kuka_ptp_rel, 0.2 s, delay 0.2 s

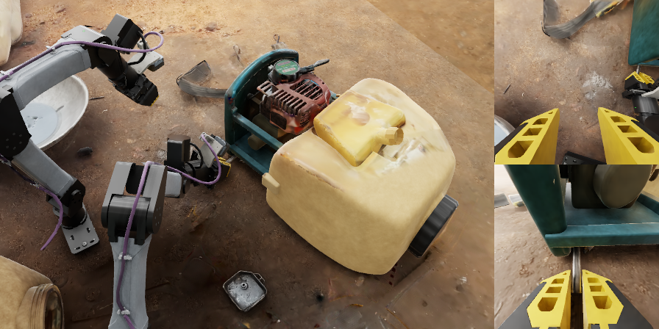R joints 52 133 75 21 37 20, 414 158 20, 87 14 -48, 19 -98 6, 10. L joints 26 80 73 -59 2 6, 288 344 198, 38 14 -91, 34 -94 0, 47. Camera 97 -489 986, 31 51 -80, 86 -52 0

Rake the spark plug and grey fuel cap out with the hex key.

R: PTP_REL {A1 -0.71, A2 -0.17, A3 3.25, A4 -7.31, A5 -2.64, A6 2.14}
R: GRIP(0.0)
L: GRIP(46.9)
